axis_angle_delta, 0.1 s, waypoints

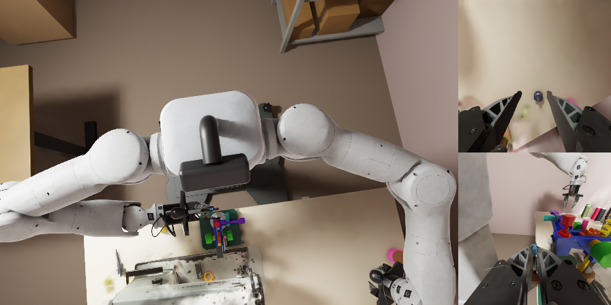R 155 -47 114, 2 96 -27, 100 0 8, 7. L 458 464 98, 5 1 -100, -78 62 -4, 52. Camera 113 18 1047, -16 2 -99, 14 99 0

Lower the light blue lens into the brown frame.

right position: 0.0 0.0 0.1; rotation: 0.88 -0.42 0.24 0.3; gripper: 0.0
left position: 1.9 4.4 -3.5; rotation: 0.78 -0.37 0.50 6.6
